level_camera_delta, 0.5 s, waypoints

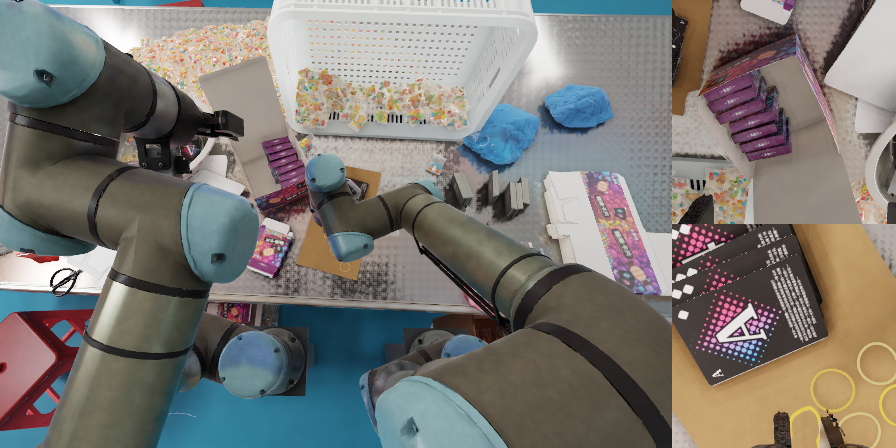R -29 794 295, 0 100 0, 66 0 -75, 18. L -226 435 342, 0 89 46, -100 0 0, 88. Camera 852, -1 93 37, 100 2 0

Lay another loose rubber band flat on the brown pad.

R491537501500500499519
